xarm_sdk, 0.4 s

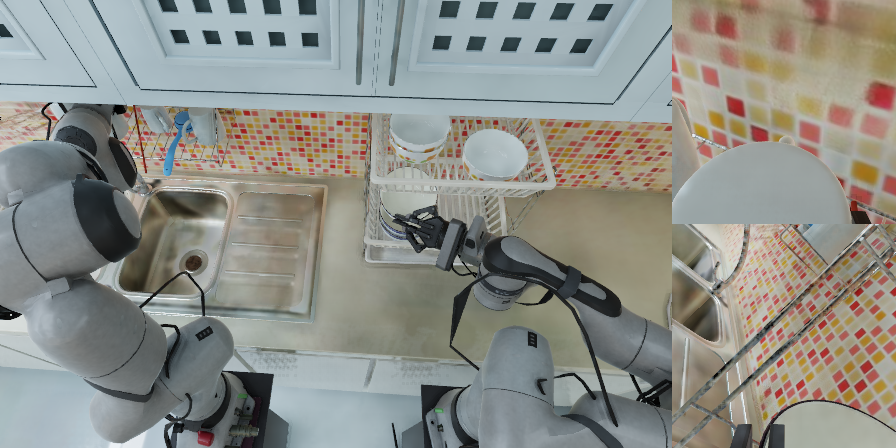R 442 -130 233, 43 90 -12, 67 -23 71, 11. L 629 659 408, 78 43 -45, 48 -88 0, 80. Camera -114 -17 1105, 52 5 -85, 7 -100 -2
right.set_servo_cartesian([442.3, -130.2, 233.5, 99.6, -44.1, 147.7])
right.set_gripper_position(107)
left.set_servo_cartesian([628.8, 659.1, 407.5, -179.8, -63.1, 28.4])
left.set_gripper_position(766)

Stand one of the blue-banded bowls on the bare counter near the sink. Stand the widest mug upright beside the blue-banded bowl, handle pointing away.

right.set_servo_cartesian([387.1, -138.5, 242.4, 99.0, -44.5, 160.3])
right.set_gripper_position(2)
left.set_servo_cartesian([584.5, 640.3, 405.5, -180.0, -61.8, 29.0])
left.set_gripper_position(376)
